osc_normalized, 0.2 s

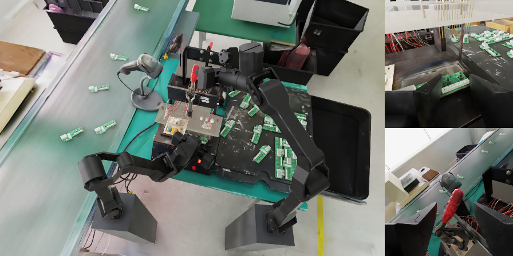R 380 6 394, 54 75 -38, 62 -66 -42, 50. L 283 -11 94, 78 -51 -35, -55 -83 -2, 34. Camera -142 12 942, 50 2 -87, 8 -100 2

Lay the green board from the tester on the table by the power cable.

[0.000, 0.000, 0.000, 0.000, 0.000, 0.000, -0.15, -0.042, 0.017, 0.007, 0.001, -0.008, -0.013, 0.36]
